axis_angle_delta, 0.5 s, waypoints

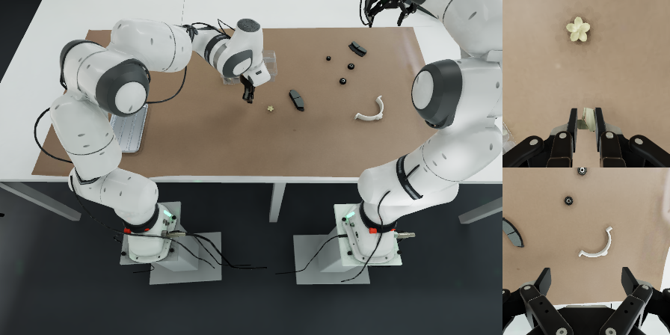R 520 -410 337, -6 -6 -100, -3 -100 6, 87. L 452 29 61, 2 1 -100, -97 24 -2, 21. Camera -302 3 987, 43 2 -90, 1 -100 -2

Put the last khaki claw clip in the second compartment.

left position: 0.6 1.2 12.8; rotation: -0.05 0.08 1.00 12.5; gripper: 0.0
